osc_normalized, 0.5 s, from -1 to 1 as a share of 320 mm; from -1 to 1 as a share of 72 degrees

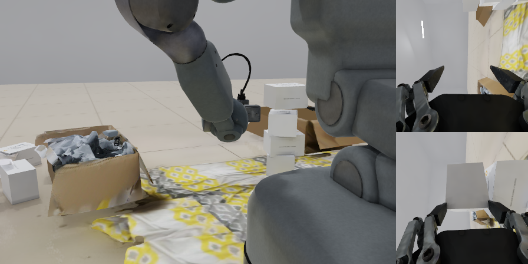R 555 -175 341, 57 82 -1, 0 -1 -100, 85. L 304 259 379, 98 -17 0, 0 0 -100, 101. Camera -746 537 554, 95 -20 -25, -20 -98 0

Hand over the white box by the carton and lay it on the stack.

[-0.001, -0.002, -0.002, 0.000, 0.000, 0.000, -0.26, 0.124, 0.122, -0.003, -0.158, 0.032, 0.122, -1.00]
